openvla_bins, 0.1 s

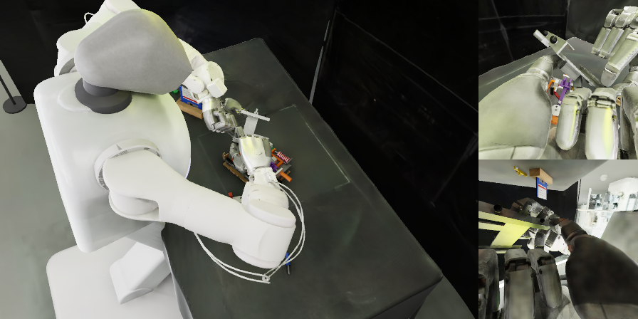R -12 -57 1347, -37 -28 89, -35 92 15, 18, tips -47 -82 196, -43 -106 195, -27 -77 97, -8 -80 92, 11 -86 81. L 34 -94 1372, 84 35 -41, -35 93 8, 30, tips -48 74 195, -49 114 195, -27 78 98, -5 79 94, 13 85 84. Camera 1223, 1 -61 -80

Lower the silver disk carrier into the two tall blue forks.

136 132 124 120 131 135 56 128 128 128 128 128 128 128 128 128 128 128 128 128 128 128 128 128 128 128 128 128 0 128 128 128 128 128 128 128 128 128 128 128 128 128 128 128
